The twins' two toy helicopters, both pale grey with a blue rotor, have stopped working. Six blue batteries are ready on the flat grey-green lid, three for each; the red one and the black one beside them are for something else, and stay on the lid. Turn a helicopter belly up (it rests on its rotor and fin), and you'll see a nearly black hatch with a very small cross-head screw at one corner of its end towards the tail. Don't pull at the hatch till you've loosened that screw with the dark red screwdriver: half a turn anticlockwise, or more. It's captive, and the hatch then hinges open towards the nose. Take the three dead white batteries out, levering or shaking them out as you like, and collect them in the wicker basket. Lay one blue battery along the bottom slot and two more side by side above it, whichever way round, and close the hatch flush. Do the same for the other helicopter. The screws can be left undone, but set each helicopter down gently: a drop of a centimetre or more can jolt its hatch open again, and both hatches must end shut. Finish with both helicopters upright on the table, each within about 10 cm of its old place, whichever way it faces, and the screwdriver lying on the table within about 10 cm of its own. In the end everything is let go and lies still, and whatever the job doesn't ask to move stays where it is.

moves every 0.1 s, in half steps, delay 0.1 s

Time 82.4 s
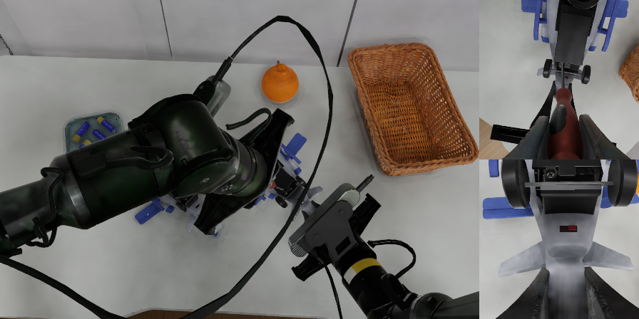C561 R528665317467550580568454557016 L506625311534590527557457570017

R504504500
R504504500
R502502500
hold
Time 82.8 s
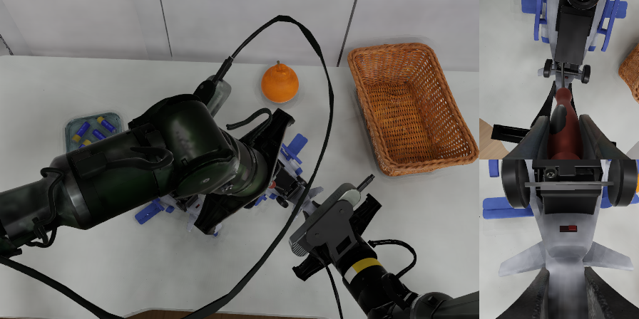C561 R529665317468551580568454557016 L506625311533590528557457570017

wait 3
L494482492506514506490
L485464487511530512490
L481438481512520503490
L479420477510504492490
R500504504493502512490 L483426479505486482490
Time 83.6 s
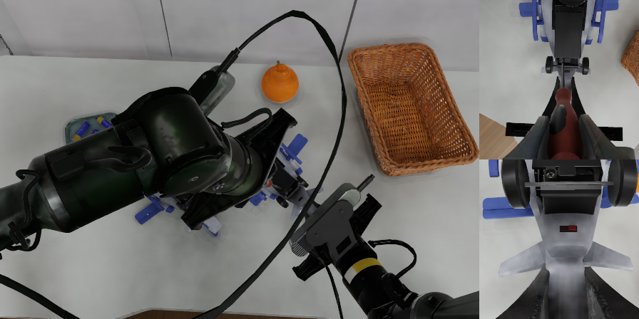C561 R529665317468551580568454557016 L504618308535589529565455561017

R502508510487506525490 L487438483501478480490
R507524518476512539490 L489476530497474472490
R509538522466514548490 L489508575494472464490
R509548522462516550490 L485534619498466452490
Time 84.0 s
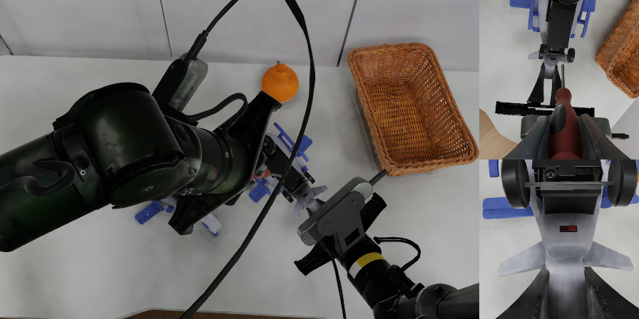C561 R531668319465553577579473555016 L501611311542584535551447568017

R505550520460516548490 L486544639501462442490
R499548514473510531490 L482544647507458440490
R496548510485504519490 L479542651511454439490
R496536504496498506490 L475550649516448445490
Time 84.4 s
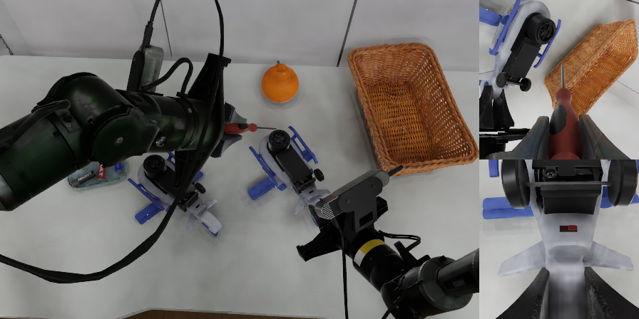C561 R532676321460560570586499550016 L497620333556568547517435574017

R494520504 L468562648518444451490
R492508506 L472574637520436461490
R494510504 L474582631521432469490
R494508502 L483580613517426479490
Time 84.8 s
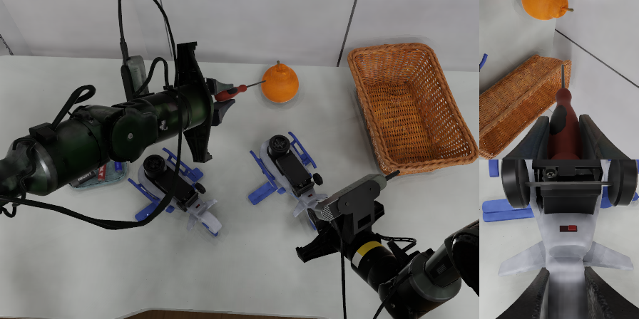C561 R532679322459558570586500550016 L494632355552550569479429567017

R496506500 L488576595513422485490
R498506498498498500530 L491550572511424485490
R498506498498498500530 L489526561511426481490
R498506498498498500524 L482504545509438482490
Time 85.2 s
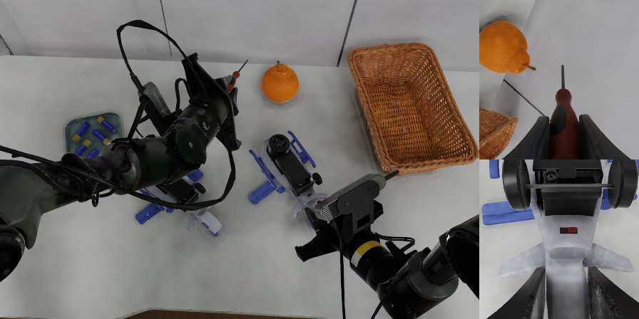C561 R532678323459557571586500550041 L495643368524542588450428548017

R500510494498498498505 L477496533507450484490
R500510494 L479498519504470490490
R500510494 L484500511502482496490
R513492473 L490502504502492500490
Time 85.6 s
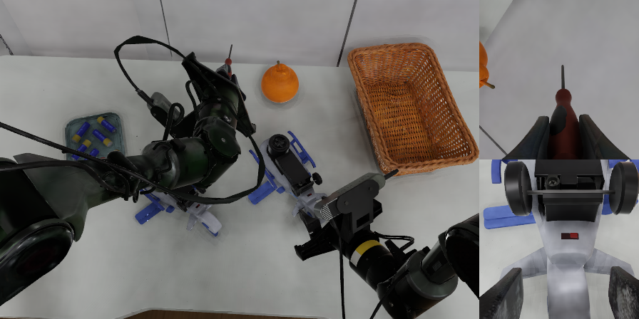C561 R531679323458557571586500551045 L493642372509538592437431535017

R524474453 L492504504
R532462445 L494504502
R532460447 L494506502
R513446487496510508500 L494504502
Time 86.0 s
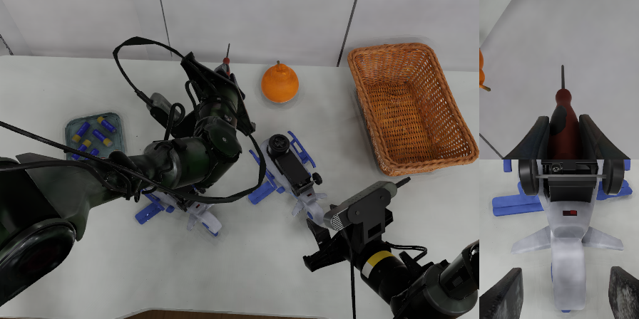C561 R535674316458557571586500551045 L493642372508537592437430534017

R499434522491518516500
R487424559481530523500
R482420581475536527500
R480428595467538527500
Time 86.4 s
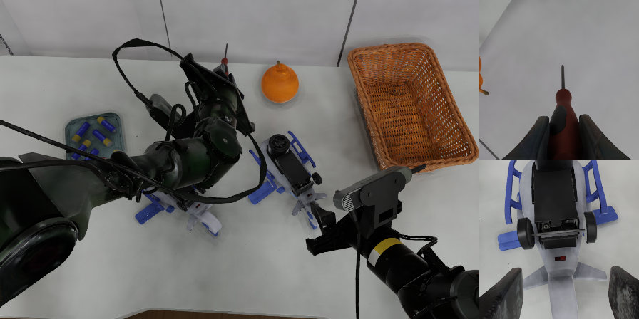C561 R533661324461556573591512540045 L492642372507537593437430533017

R480438601461538528500
R481452605459538526495
R485460607459538524495
R482476603459536524500
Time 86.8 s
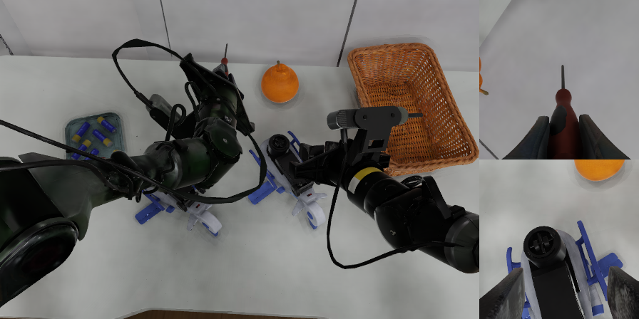C561 R528649343466563570594530518041 L492642372507537593436430533017

R476486597459534526500
R464488590459530530500
R456486584461526532500
R441480573464522538500
